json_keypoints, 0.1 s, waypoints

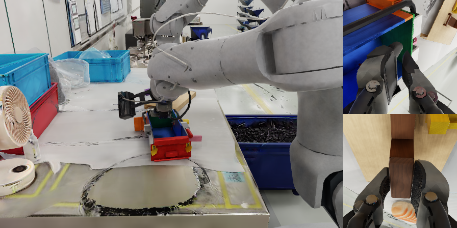R 420 -329 64, -10 -20 -97, 91 -42 0, 24. L 467 -29 80, 13 -74 -67, 12 -66 75, 0. Camera 447 791 400, -2 -93 -38, -100 2 0
{"right": {"points": [431.8, -305.0, 180.8, 400.3, -320.2, 63.9, 440.1, -338.7, 63.8]}, "left": {"points": [451.6, 58.8, 159.8, 468.1, -36.0, 87.4, 465.8, -22.9, 72.4]}}

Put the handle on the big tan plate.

{"right": {"points": [433.1, -302.1, 176.6, 411.5, -323.3, 60.1, 429.6, -331.7, 60.0]}, "left": {"points": [451.3, 58.9, 160.2, 468.0, -35.9, 87.9, 465.6, -22.8, 72.9]}}
